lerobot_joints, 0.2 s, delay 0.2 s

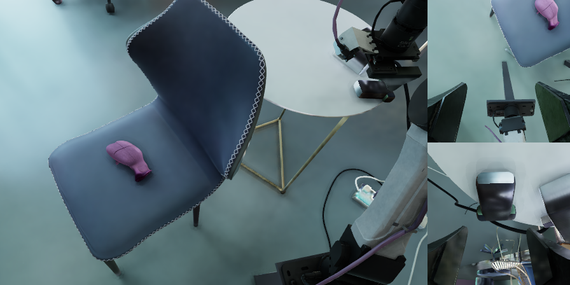R joints -25 125 124 -85 5 -105, 379 -518 750, 2 -10 -99, 98 -19 4, 76. L joints 12 87 109 -86 6 10, 280 332 899, 45 -1 -89, 0 -100 1, 87. Camera 31 -6 1162, 47 -16 -87, -19 -98 8
{"right_j1.pos": -25.1, "right_j2.pos": 125.4, "right_j3.pos": 124.2, "right_j4.pos": -85.3, "right_j5.pos": 5.0, "right_j6.pos": -104.5, "right_grip.pos": 88, "left_j1.pos": 11.7, "left_j2.pos": 86.5, "left_j3.pos": 109.2, "left_j4.pos": -86.2, "left_j5.pos": 5.7, "left_j6.pos": 10.4, "left_grip.pos": 100}

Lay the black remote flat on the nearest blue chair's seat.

{"right_j1.pos": -25.4, "right_j2.pos": 128.4, "right_j3.pos": 118.8, "right_j4.pos": -81.1, "right_j5.pos": 4.3, "right_j6.pos": -105.3, "right_grip.pos": 88, "left_j1.pos": 11.7, "left_j2.pos": 86.5, "left_j3.pos": 109.2, "left_j4.pos": -86.2, "left_j5.pos": 5.7, "left_j6.pos": 10.4, "left_grip.pos": 100}
